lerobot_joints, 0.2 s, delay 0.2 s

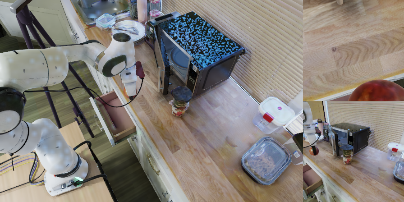R joints 7 -20 10 -141 2 121 78, 418 119 155, 0 0 -100, -30 -95 0, 75. Camera 178 -485 983, 30 49 -82, 85 -53 0
{"j1.pos": 6.5, "j2.pos": -20.1, "j3.pos": 10.0, "j4.pos": -140.6, "j5.pos": 2.3, "j6.pos": 121.2, "j7.pos": 77.7, "grip.pos": 89}

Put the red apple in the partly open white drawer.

{"j1.pos": 10.5, "j2.pos": -21.3, "j3.pos": 13.4, "j4.pos": -146.6, "j5.pos": 4.2, "j6.pos": 126.5, "j7.pos": 77.6, "grip.pos": 82}
